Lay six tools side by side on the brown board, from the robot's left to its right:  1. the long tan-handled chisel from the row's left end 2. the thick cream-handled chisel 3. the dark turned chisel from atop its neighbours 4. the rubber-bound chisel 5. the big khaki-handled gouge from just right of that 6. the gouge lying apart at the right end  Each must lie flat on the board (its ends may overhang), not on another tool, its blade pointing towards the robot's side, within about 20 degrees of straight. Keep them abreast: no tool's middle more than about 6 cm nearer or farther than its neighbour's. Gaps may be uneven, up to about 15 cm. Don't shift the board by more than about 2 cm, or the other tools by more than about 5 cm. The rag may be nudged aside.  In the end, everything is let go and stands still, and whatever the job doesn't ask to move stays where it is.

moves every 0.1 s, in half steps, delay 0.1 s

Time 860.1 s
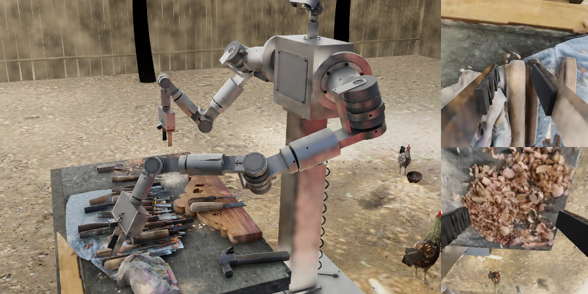C520 R434704811500600497465503594096e482687837 L412712574456587477454500589035e527644587

hold
L501512503498502499500
L502524505498504499500
L501518504
L499518502
L500524500
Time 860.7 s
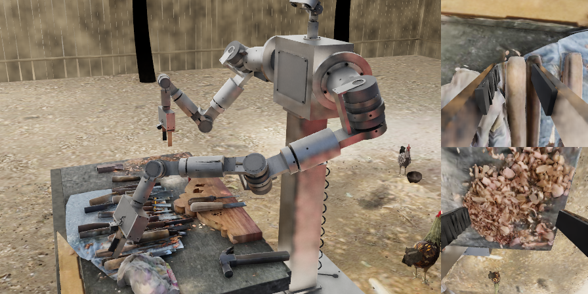C520 R434704811500600497465503594096e482687837 L412715575455587477456500590035e527645589

L502516501
L502514501
L500518500
L501514498
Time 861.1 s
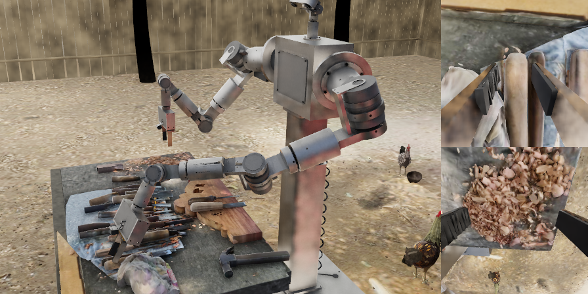C520 R434704811500600497465503594096e482687837 L412719574455587477456500590035e527646590

L503508497
L504506495
L503504492
L503504492
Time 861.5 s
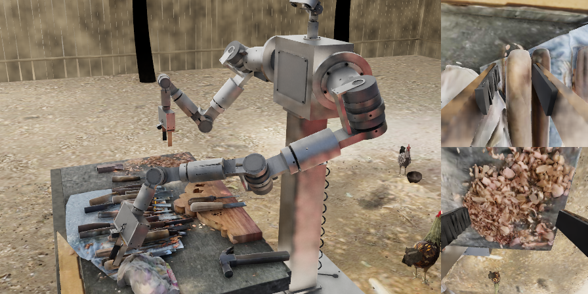C520 R434704811500600497465503594096e482687837 L413721574456587477456501590035e527646590

L504504495
L504506495
L502510494
L501512496
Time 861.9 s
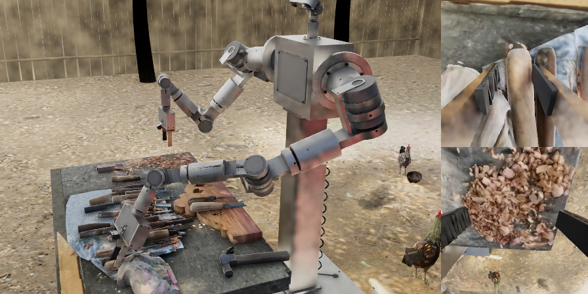C520 R434704811500600497465503594096e482687837 L413722572455587477456501590035e528647590

L501514498
L501512498
L500510500
L500506500500500500465
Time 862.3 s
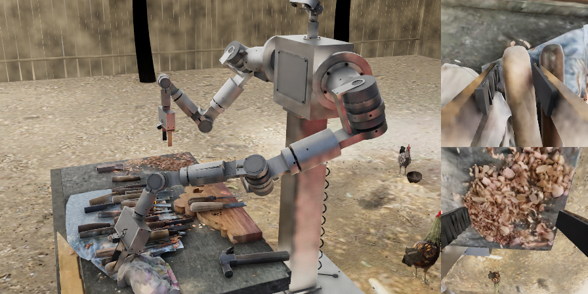C520 R434704811500600497465503594096e482687837 L413724572455587477456500590035e528647591

L501502503500500500465
L500500500500502500472
L500500500500500500472
L500500500500500500472
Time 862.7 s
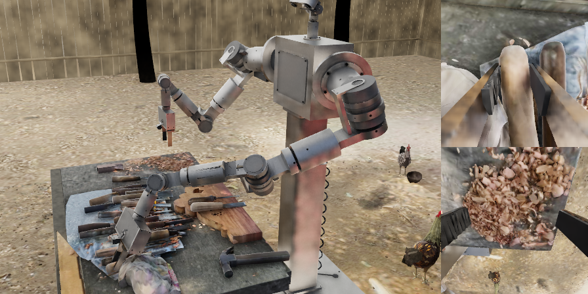C520 R434704811500600497465503594096e482687837 L414725572455587478456500590029e528647591

L500492500
L500484500
L501456503
L504430506
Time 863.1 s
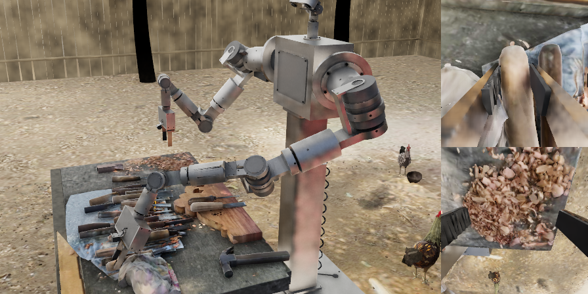C520 R434704811500600497465503594096e482687837 L414722572456587478456501590029e529648588

L526428528499512502490
L547436553499522502490
L558444559500524500490
L556444564500526500490
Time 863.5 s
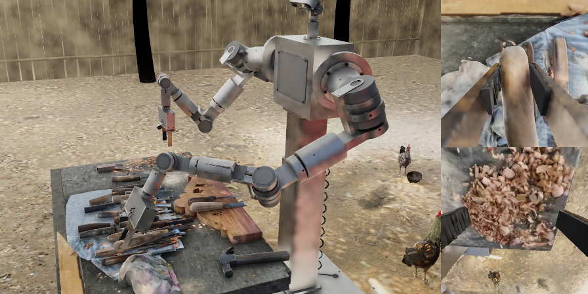C520 R434704811500600497465503594096e482687837 L421707581453587482466501594029e534652576

L556444564502524501490
L558444565502524501490
L532468535500514500490
L506494506
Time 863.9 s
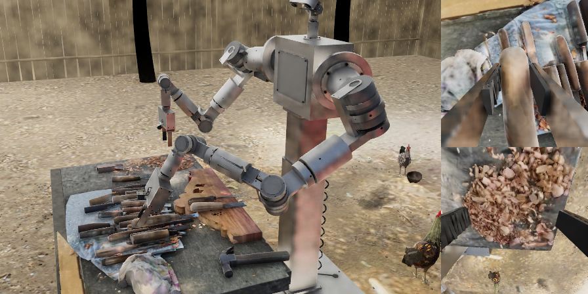C520 R434704811500600497465503594096e482687837 L432696593451587491482500598029e540656570

hold
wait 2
L517516525498502499490e505514510
L565552593493504495490e521548537
L625584668491504495490e542582572
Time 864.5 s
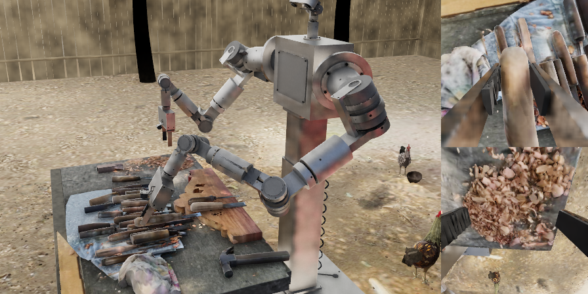C520 R434704811500600497465503594096e482687837 L436699599451587490484502599029e542660572

L670586709494504498490e565602593
L690564707504502501490e580600596
L671534669511498504490e579580583
L616516605510498501490e555548554
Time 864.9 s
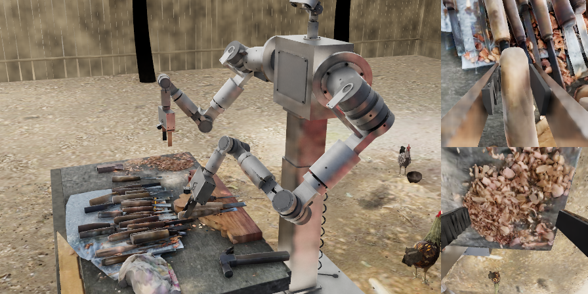C520 R434704811500600497465503594096e482687837 L471713639451587489484503599029e554677589

L547506542e522518523
L507502509
L500500500
hold
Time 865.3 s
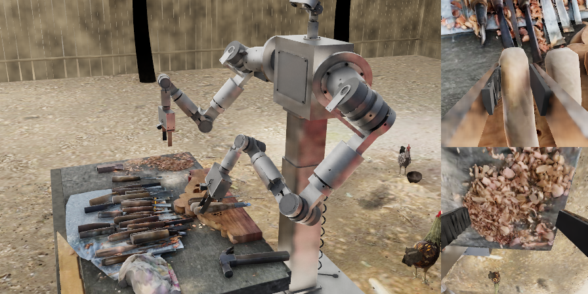C520 R434704811500600497465503594096e482687837 L481714648451587492483500599029e560682595

hold
L500510500
L500520500499498502490
L501520498
L501516498
L500512500
